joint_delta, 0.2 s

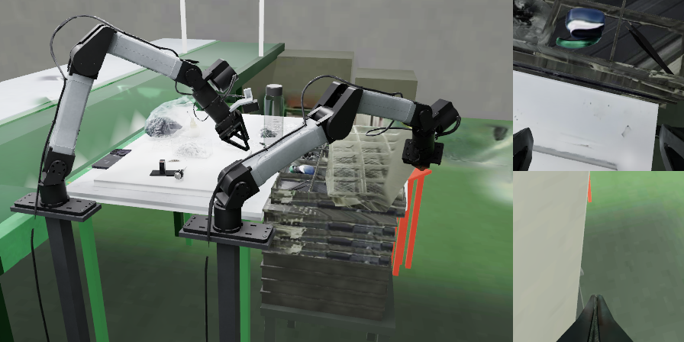R joints -50 154 139 -42 -25 -34, 457 -672 54, 64 -11 -76, -16 -99 1, 1. L joints -49 111 86 -28 16 17, 291 -184 139, 16 -62 -77, -96 -29 4, 95. Camera -901 -545 552, 89 25 -37, 27 -96 1

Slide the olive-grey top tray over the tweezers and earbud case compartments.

R538459453475505490500 L514413450519516512504
